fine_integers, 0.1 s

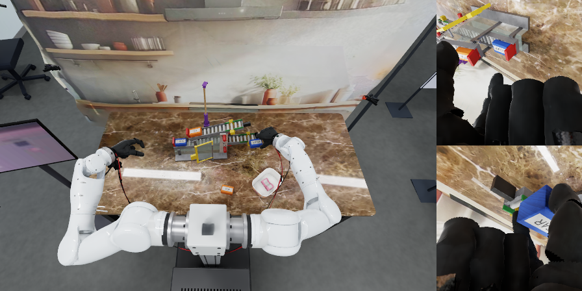R 544 -256 163, -4 46 -89, -98 -21 -7, 39, tips 1 -115 211, 10 -171 196, -24 -127 100, -12 -128 91, 9 -120 81. L 399 356 269, 2 -89 -46, 88 24 -41, 52, tips -39 112 206, -24 173 201, -28 125 101, -16 123 93, 2 118 87. Camera -164 -33 1264, 53 1 -85, 3 -100 0
54441,-25557,16258,-21594,17132,4582,3928,70,-11499,21085,1032,-17061,19635,-2423,-12686,9980,-1246,-12846,9126,869,-12002,8150,39864,35621,26931,11613,19819,-11867,5168,-3859,11189,20596,-2382,17292,20120,-2839,12537,10057,-1621,12256,9288,243,11762,8664

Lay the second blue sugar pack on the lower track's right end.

56766,-24598,16827,-21348,17720,4259,3067,-15,-11436,21111,990,-17127,19669,-2423,-12686,9980,-1246,-12846,9125,869,-12002,8149,39866,35619,26941,11629,19830,-11850,5088,-3863,11159,20599,-2404,17324,20129,-2839,12537,10057,-1626,12262,9283,232,11774,8648
